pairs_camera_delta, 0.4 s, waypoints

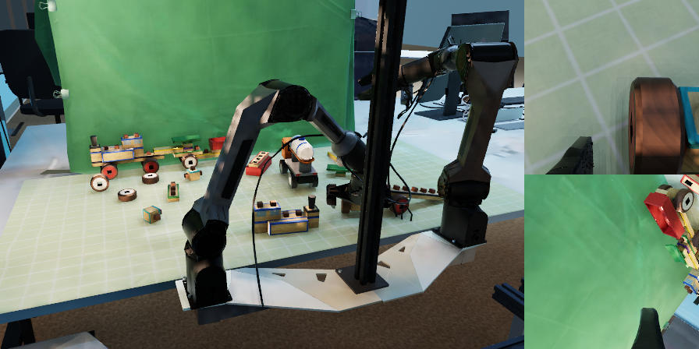R 294 -246 1228, -76 19 63, -20 84 -50, 51. L 239 75 1087, 7 42 90, 99 6 -10, 99. Camera 499, 0 -93 -36

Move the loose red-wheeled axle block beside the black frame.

R: position x=+0 y=+0 z=+0 rotation rx=+0.0 ry=+0.0 rz=-0.1 grip=+1 | L: position x=+6 y=+1 z=+14 rotation rx=+0.2 ry=+0.3 rz=-1.2 grip=+1
